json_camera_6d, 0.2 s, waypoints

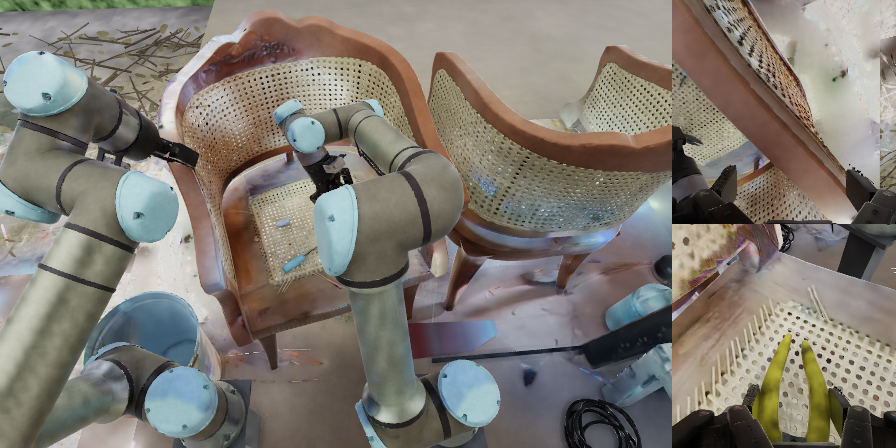R 23 -42 1080, 46 76 46, -63 64 -43, 59. L -320 -129 750, 7 10 99, -96 -26 9, 88. Camera 992, -2 -56 -83
{"right": {"position": [0.023, -0.042, 1.080], "rotation": [0.624, 0.097, -0.775, -0.634, 0.643, -0.430], "gripper": 0.059}, "left": {"position": [-0.320, -0.129, 0.750], "rotation": [-0.267, 0.960, -0.083, -0.961, -0.259, 0.093], "gripper": 0.088}}

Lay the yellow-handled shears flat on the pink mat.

{"right": {"position": [0.045, -0.055, 1.024], "rotation": [0.595, 0.197, -0.779, -0.720, 0.561, -0.408], "gripper": 0.019}, "left": {"position": [-0.261, -0.156, 0.769], "rotation": [-0.613, 0.785, -0.084, -0.782, -0.590, 0.200], "gripper": 0.088}}
